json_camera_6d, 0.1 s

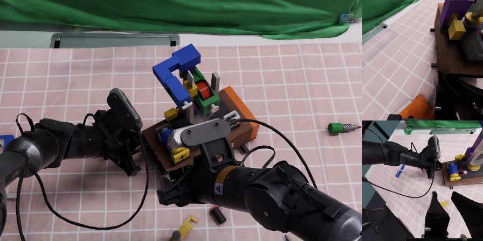R -6 89 740, -54 2 84, 82 -24 53, 41. L -77 41 928, 61 2 79, 52 74 -42, 7. Camera 861, 0 -49 -87
{"right": {"position": [-0.006, 0.089, 0.740], "rotation": [-0.210, -0.971, -0.113, 0.817, -0.237, 0.526], "gripper": 0.041}, "left": {"position": [-0.077, 0.041, 0.928], "rotation": [0.601, -0.669, -0.438, 0.521, 0.743, -0.421], "gripper": 0.007}}

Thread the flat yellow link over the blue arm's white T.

{"right": {"position": [-0.009, 0.115, 0.762], "rotation": [-0.213, -0.972, 0.096, 0.873, -0.146, 0.466], "gripper": 0.040}, "left": {"position": [-0.077, 0.041, 0.928], "rotation": [0.600, -0.670, -0.437, 0.522, 0.742, -0.421], "gripper": 0.000}}
